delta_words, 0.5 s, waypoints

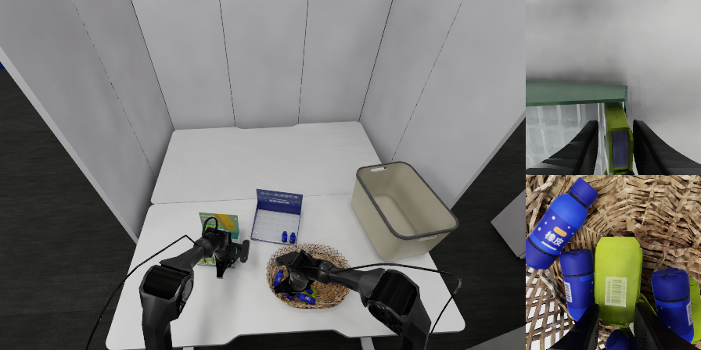R 87 937 350, -2 100 8, 94 0 33, 26. L -159 940 458, 3 99 14, -13 14 -98, 26. Camera 994, -2 72 69, 100 3 0

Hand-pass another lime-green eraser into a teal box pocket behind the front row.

R right 6 up 37 tipnear 1 cw 1 tipright 1 close 26 L left 1 up 40 near 7 ccw 1 tipright 1 open 1
